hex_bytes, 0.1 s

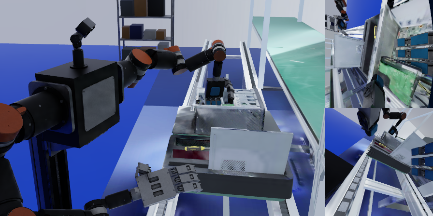R 4 712 1184, 0 62 79, -97 -20 16, 123, tips -101 -39 148, -152 -185 136, -123 -203 134, -93 -219 133. L 352 685 1905, 15 39 -91, -55 80 25, 54, tips -101 61 138, -108 129 141, -81 146 139, -50 153 133. Base. Head 26 43. Camera 935, 0 34 94, 100 0 0

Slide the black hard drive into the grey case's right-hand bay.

8008008008008008001E28008008008008008008008008008008008007FC7FD7F9800800800A12800800800800800800800800800800800800800800800800800
